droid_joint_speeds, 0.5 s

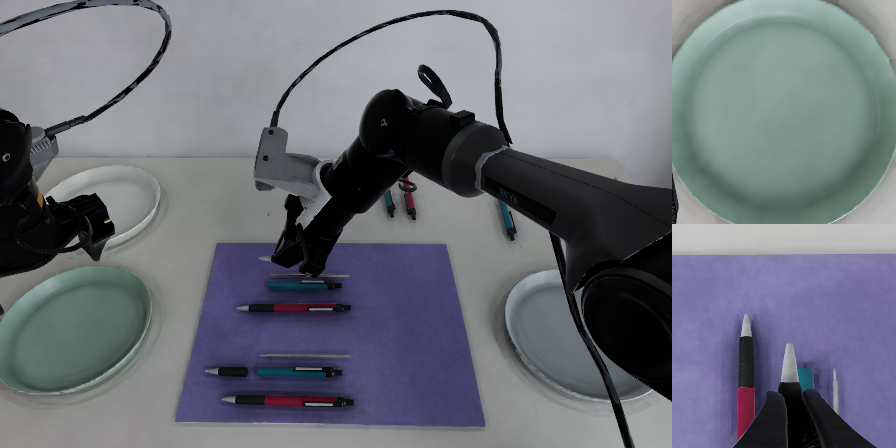R joints 31 132 -111 34 60 -72, 393 75 85, 0 54 -84, 100 1 0, 10. L joints -8 85 -62 17 56 -62, 317 309 130, 22 25 -94, 73 -68 -1, 93. Camera 15 2 512, 71 3 -70, 3 -100 -1

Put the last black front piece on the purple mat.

[0.15, 0.48, -0.59, -0.06, 0.02, 0.20, 1.00, 0.00, 0.00, 0.00, 0.00, 0.00, 0.00, 0.00]
